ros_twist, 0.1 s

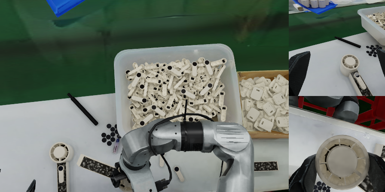R 135 30 140, -39 20 -90, -21 93 30, 57. L 163 284 187, 89 -36 -26, -37 -93 2, 82. Camera 149 -11 867, 26 -2 -97, -10 -100 0

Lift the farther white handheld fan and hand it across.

right_twist: {linear: {x: 0.019, y: -0.041, z: -0.027}, angular: {x: -0.31, y: -0.30, z: 0.46}}
right_gripper: {position: 0.042}
left_twist: {linear: {x: 0.000, y: 0.000, z: 0.000}, angular: {x: 0.00, y: 0.00, z: 0.00}}
left_gripper: {position: 0.082}
